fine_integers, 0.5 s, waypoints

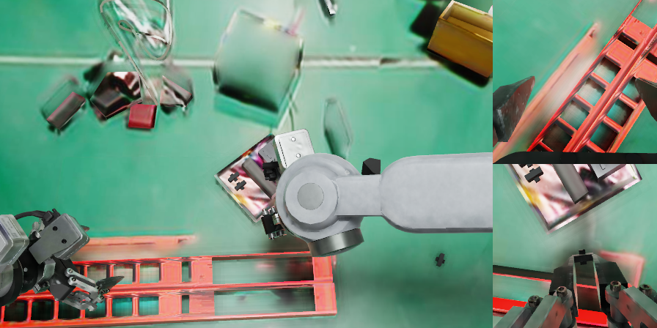R 388 -27 66, 19 7 -98, 29 -96 -1, 18. L 330 232 116, 34 -45 -82, -79 -62 1, 88. Camera 116 32 991, 37 0 -93, 0 -100 0
38778,-2723,6640,-30511,-4568,-3059,1833,32988,23217,11573,24885,-12049,7672,8773

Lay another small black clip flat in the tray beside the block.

44748,2401,6933,-28709,-10393,-3054,0,32994,23218,11577,24890,-12061,7682,8820
